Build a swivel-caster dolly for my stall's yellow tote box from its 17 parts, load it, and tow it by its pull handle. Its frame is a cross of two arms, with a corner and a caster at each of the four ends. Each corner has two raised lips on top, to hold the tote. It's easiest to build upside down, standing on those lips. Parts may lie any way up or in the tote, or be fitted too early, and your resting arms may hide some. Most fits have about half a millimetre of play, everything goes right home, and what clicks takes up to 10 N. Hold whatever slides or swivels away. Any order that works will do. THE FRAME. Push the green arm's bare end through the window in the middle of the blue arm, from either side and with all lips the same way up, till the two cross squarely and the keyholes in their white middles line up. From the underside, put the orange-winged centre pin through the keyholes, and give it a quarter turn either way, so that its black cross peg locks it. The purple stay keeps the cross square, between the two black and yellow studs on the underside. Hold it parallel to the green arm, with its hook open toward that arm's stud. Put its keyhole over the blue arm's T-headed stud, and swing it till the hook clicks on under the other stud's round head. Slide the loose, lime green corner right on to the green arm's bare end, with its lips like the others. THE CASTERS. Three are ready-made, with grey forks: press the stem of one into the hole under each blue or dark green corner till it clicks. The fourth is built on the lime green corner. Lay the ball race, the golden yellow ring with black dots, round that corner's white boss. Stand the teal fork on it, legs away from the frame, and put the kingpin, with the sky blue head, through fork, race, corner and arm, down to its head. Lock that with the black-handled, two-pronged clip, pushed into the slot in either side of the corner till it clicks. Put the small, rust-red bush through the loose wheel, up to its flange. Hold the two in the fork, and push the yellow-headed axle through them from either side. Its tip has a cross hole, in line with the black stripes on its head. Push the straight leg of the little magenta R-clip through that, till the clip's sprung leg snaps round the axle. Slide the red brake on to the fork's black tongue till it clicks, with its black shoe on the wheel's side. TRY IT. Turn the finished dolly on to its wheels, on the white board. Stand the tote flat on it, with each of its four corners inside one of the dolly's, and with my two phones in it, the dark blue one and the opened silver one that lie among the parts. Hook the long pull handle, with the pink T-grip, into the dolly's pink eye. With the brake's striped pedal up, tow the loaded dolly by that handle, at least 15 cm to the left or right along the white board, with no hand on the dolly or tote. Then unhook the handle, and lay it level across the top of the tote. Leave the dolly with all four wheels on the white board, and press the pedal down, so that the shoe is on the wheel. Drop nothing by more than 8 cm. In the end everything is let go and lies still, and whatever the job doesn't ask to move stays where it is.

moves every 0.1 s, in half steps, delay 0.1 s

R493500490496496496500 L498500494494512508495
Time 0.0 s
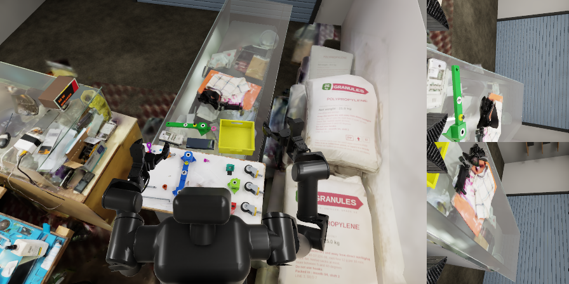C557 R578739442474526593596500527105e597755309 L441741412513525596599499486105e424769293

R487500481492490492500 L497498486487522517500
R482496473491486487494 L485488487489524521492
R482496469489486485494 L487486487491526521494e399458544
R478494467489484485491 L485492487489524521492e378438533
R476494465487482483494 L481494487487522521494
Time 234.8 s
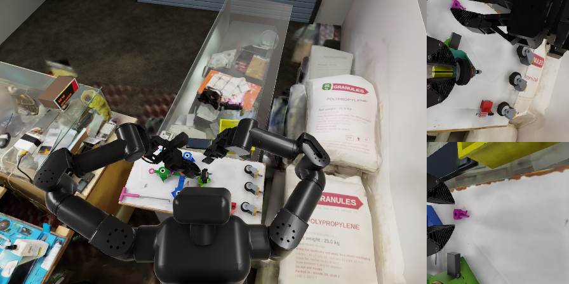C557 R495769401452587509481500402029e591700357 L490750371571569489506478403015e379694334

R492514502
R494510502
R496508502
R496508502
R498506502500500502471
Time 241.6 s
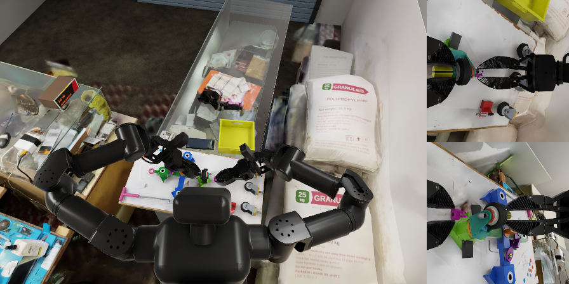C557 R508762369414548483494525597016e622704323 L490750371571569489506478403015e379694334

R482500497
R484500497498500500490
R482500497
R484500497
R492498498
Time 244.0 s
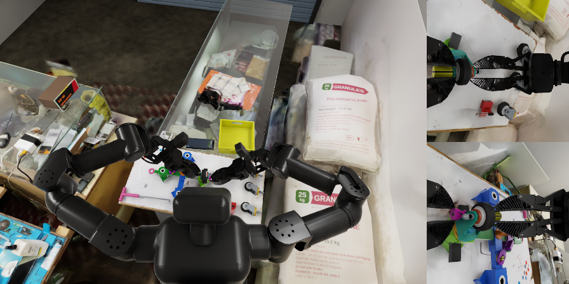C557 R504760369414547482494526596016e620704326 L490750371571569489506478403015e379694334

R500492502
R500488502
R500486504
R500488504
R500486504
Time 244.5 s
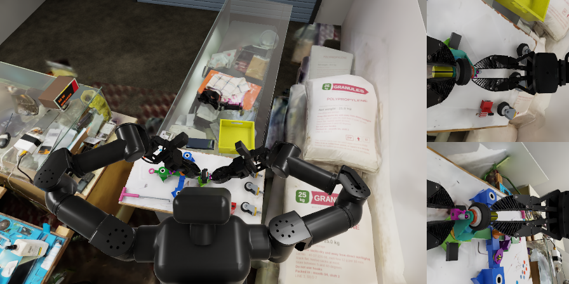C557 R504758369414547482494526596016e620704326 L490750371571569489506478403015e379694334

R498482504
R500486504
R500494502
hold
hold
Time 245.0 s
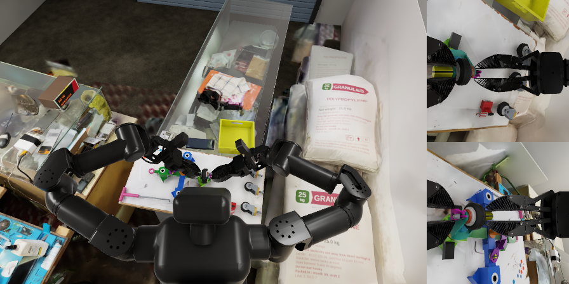C557 R504756370414547482494526596016e620703326 L490750371571569489506478403015e379694334

hold
R500498500500500502514 L500500500500498500514
R500498500500500502509 L500500500500498500512
R500498500500500500507 L500500500500500500510
hold
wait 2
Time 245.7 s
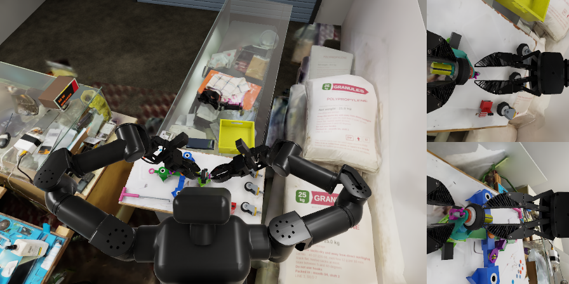C557 R504756370414547482494526596023e621702325 L490750371571569489506478403026e379694334

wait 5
R526486506 L498498500
R552472509 L496496500
R539480512 L496496500
R538482494501500488500 L494494502
R550476473497498476500 L492490502
R539470480501498482500 L492492504
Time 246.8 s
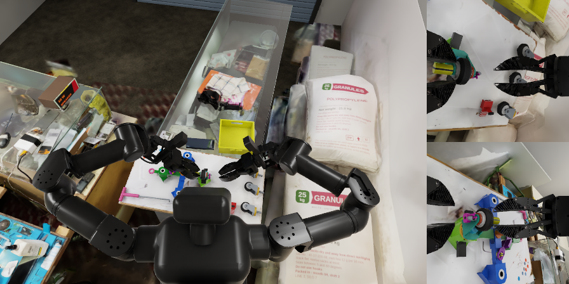C557 R516751368418554481496529596023e623699320 L489749371571569489506478403026e379694333

R538474474499496478500 L490490503
R548480463496496470500 L488486503
R531476476501496480500 L490488503
R534484472501496478500 L490488505
R551492459498494468500 L486486503
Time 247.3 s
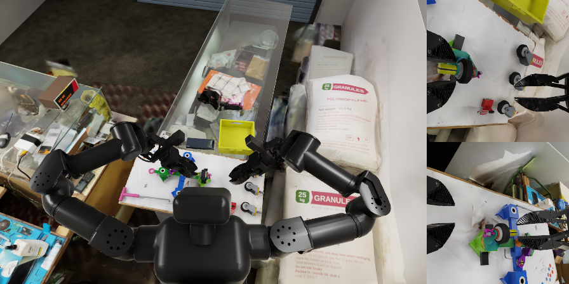C557 R525746362430568478499531595023e625694316 L487747371571569489506478403026e378693332

R533490476501496478500 L490490505
R531500476499496478500 L492490506
R548510461496496468500 L490488503
R532504474499496478500 L492492504
R531512476501496480500 L494496504
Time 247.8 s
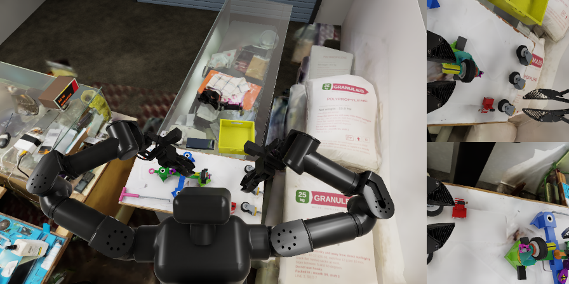C557 R537747353451583474505533594023e625690317 L485744372571569489506478403026e377692330

R546526465498496472500 L494496502
R534522468497496478500 L496496502
R532526470497496478500 L498496502
R540534468496496474500
R536532466495494476500
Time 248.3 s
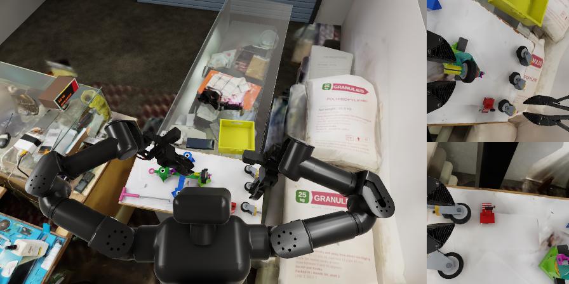C557 R548753345471591471510533594023e624689318 L484743372571569489506478403026e377692330

R519518481499496488500
R515516485499498490500
R519520485499498488500
R517520483499498488500
R515516485497498490500
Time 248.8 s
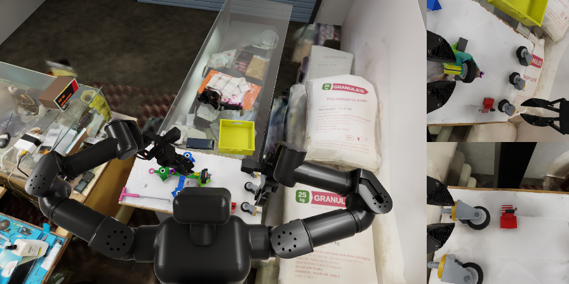C557 R554758341483594470513532594023e623689320 L484743372571569489506478403026e376692330

R511514487496498492500
R509512488498498494500
R509510488498498496500
R511510491498498494500
R511510491498500494500e496484504
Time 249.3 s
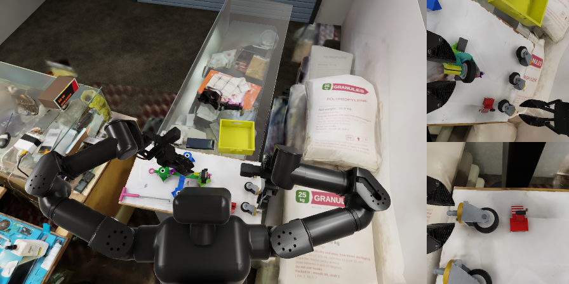C557 R556761339488594468513533593023e623689321 L484743372571569489506478403026e376692330

R506508494e496480504
R504502500
hold
hold
hold
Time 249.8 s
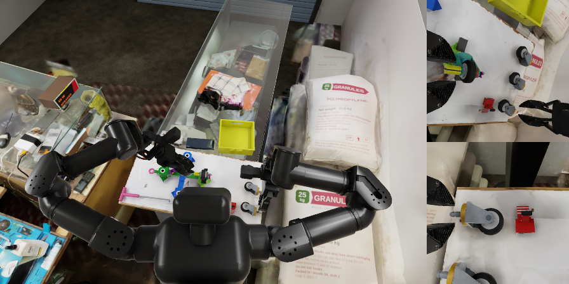C557 R557762338490594468514533593023e623687321 L484743372571569489506478403026e376692330

R498514494
R497526490
R497526488
R496520492
R496516492e496492506
R498514494e496490506
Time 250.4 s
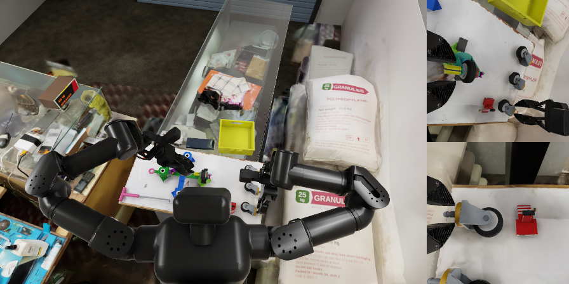C557 R556768336489594468514533593023e623689321 L484743372571569489506478403026e376692330

R502514498
R500514496
R498510496
R498508496
R498508496e496488506
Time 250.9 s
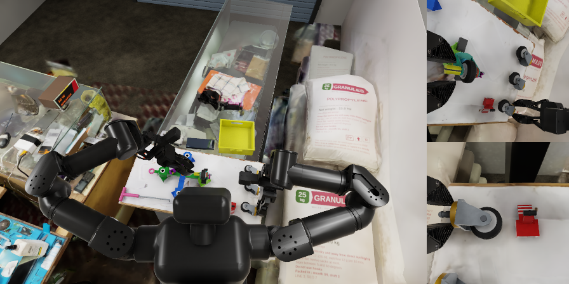C557 R556770335490594468514533593023e622688322 L484743372571569489506478403026e376692330

R500504496498500498476e496488506
R504500502500500498476
R500500502500500500485
R500500500500500500491
R500500500500500500491
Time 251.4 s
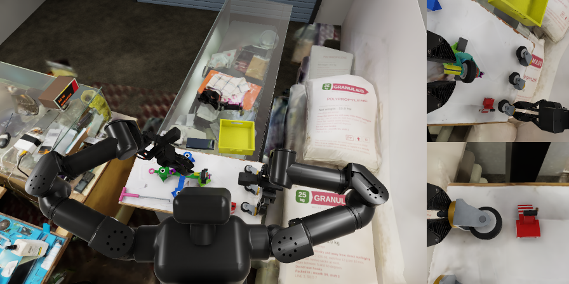C557 R556771335490594468514533593010e622687322 L484743372571569489506478403026e377692330

R500500500500500500491
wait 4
R494474508 L502496504502502502500
R485450515502500502491 L502494506
R470452538506500506491 L503488510506504502506
R457466550505502510491 L503486514508506504506
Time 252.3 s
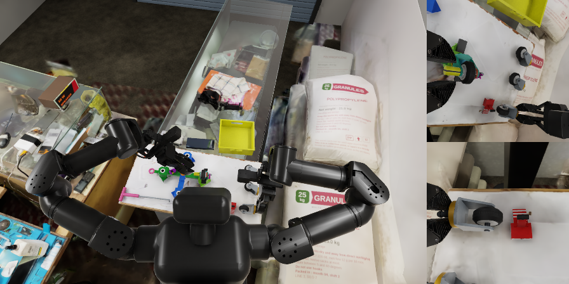C557 R554765336489594468514534593010e621684324 L484742373571570489505479402026e377691331

R453474551505502510491 L505482514508508502505
R455476551505502510491 L507480516508508502509
R453476549503502510491e476470527 L507478520510508505508
R453476547503502510491e476468525 L507478520510508505505
R457476552504502508491 L507476520510510505509
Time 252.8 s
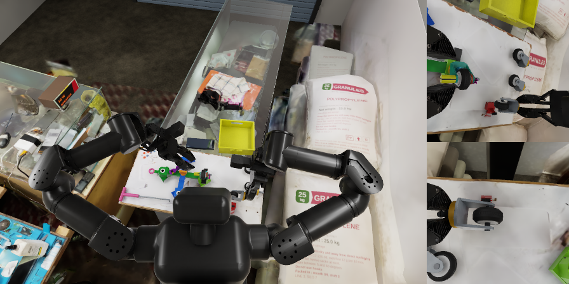C557 R541758350479594472512531594010e615679332 L485737378567574490499488401037e380688335

R455476551503502510491 L507474522512512507507
R453476547503502510491 L509474523512510507505
R453476545503502510491 L509474523512510505507
R451476549503502510491 L507474522512512505506
R453476547503502510491 L507476522510510505505
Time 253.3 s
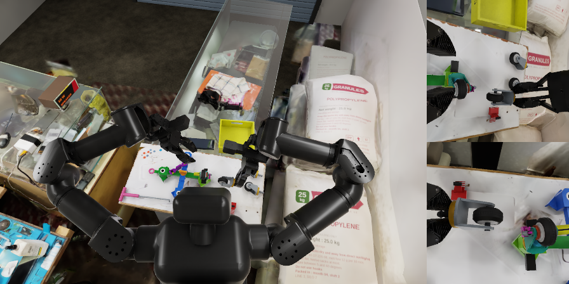C557 R529752363470592475511529595010e609675338 L486730384562578491489498401047e385683339

R453474547503502510491 L507478520508510504500
R451474547503502512491 L507478520508510506500
R451476547503500512491 L507480520510510507500
R453476547501500510491 L507482516508510504500e515496513
R453476549503502510491 L505486514506508502500e511500511
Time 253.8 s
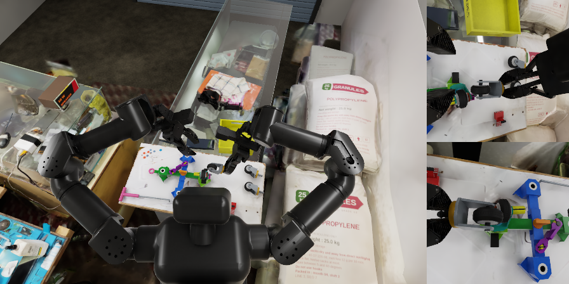C557 R517746375461589478509528596010e603673344 L487725389557582492480504402049e389679342

R457478546504502508491 L507488512506506502500
R472486528 L504492506
R477488523502500506491 L504494502
R477486523502500506491 L502498502
R479488523502502504491 L502500502502502500500
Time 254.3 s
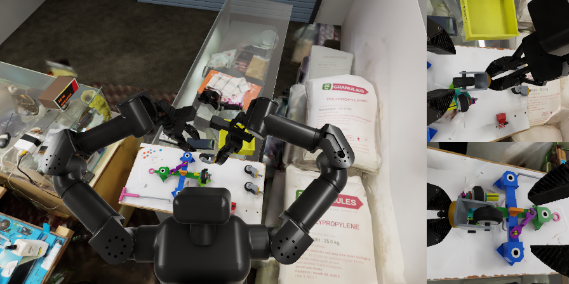C557 R509742383456587480508526596010e597673348 L488722391556583493478506403049e391679343

R481490519502500504491 L502500502
R485492515
R487494513502500504491 L502500500
R487494511 L502500500500502502500
R489494511
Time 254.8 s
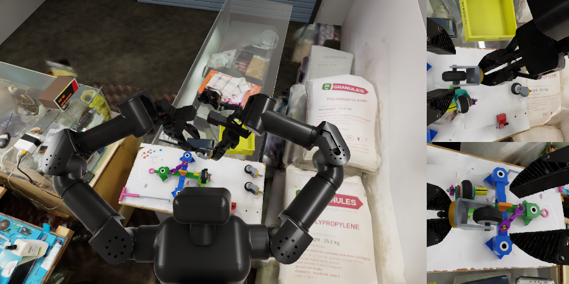C557 R505740386453586481508525596010e595672350 L488722391555583493477507403049e391678344

R489492511502500502491 L502502502
R491494512
R496496508
R496498502
hold
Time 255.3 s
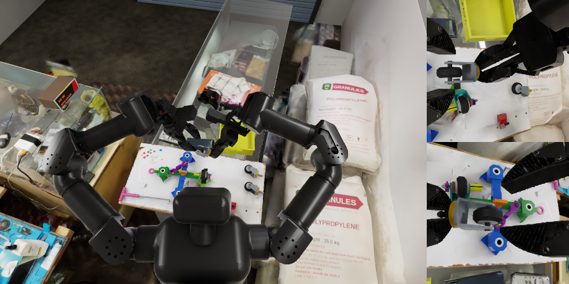C557 R504739388452586482508525597010e594673351 L488722392555583493477507403049e391678344

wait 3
R498500500502512508491 L502500504494510498500
R498500500501520514491 L505500510490518493500
R504500496499518512491 L503504514490514493500
R500500496499518512491 L503506514488514493500
R498498498501518514491 L505504514488516493500
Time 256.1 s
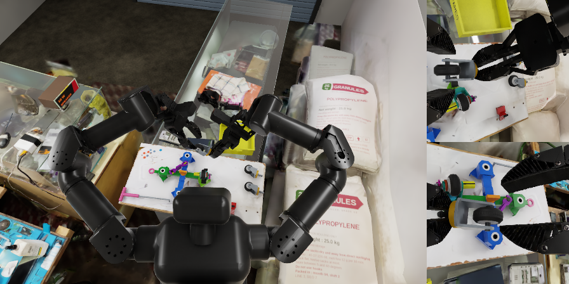C557 R503739388442581490519525595010e600676348 L489722393557580479464502407049e394680347

R500500498501518514491 L505504514488514493500
R500500496500510508491 L504502508494508496500
R502500496 L500504504
R498498498
R498500498
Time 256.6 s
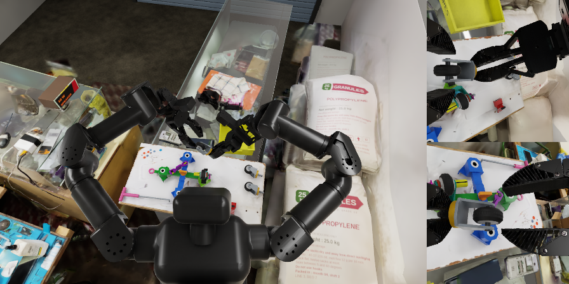C557 R503739389437578496526526593010e605679345 L489722395558577472458498409049e398683350

R500500498
L502504500498500502500
L506510500
L516524497
L521532491
L519530487
L517522489
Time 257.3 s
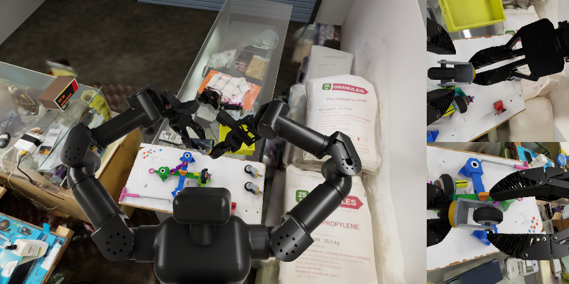C557 R503739388437578495525526593010e605679345 L493728394557577472458498409049e399684351

L515518491
L513516491
L511514491
L509512490
L506510492
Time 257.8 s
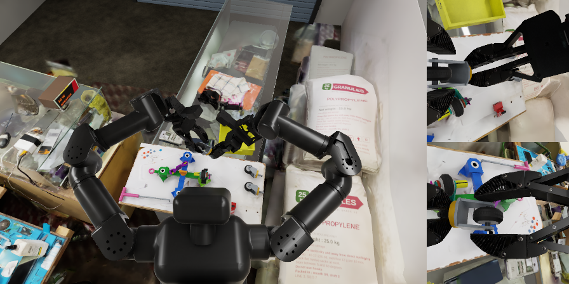C557 R503739388437578495525526593010e605679345 L495731393557577472458498409049e399686352

L508510494
L508510494
L506506494498498500460
L502502496498498500460
L500500498498500500460
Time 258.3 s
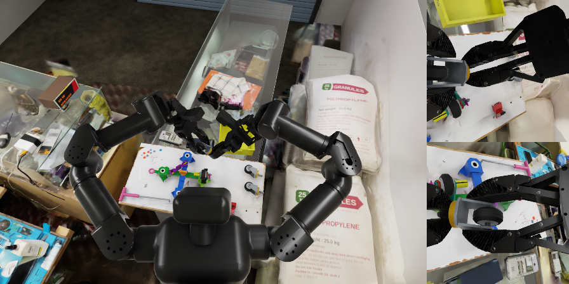C557 R503739388437578496525526593010e605679345 L497733392557577472459497409041e400686352

L502500498500500500460
L500500498500500500460
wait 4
R500500500500500500514
R500500500500500500512
R500500500500500500510
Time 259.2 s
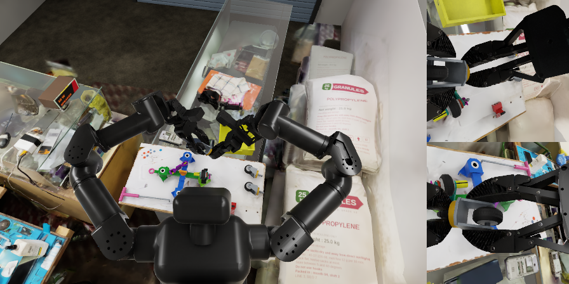C557 R503739388437577495525526593017e605679345 L497733391557577471458497409041e400686352

hold
hold
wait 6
R508490500 L498502502
R516480501 L496504502
R524478497508494498500 L494508500
